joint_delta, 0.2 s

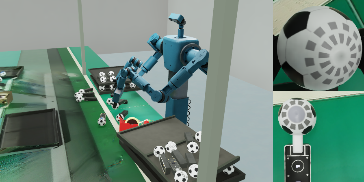R joints 135 -91 33 109 10 -130 -114, 453 -260 132, 45 -20 -87, -17 -98 13, 72. L joints -127 -110 147 -78 -24 91 -34, 508 -41 89, 13 -35 -93, -55 -80 22, 57. Camera 981 1742 866, -32 -88 -34, -94 34 0

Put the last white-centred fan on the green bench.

L521488515535519462500459
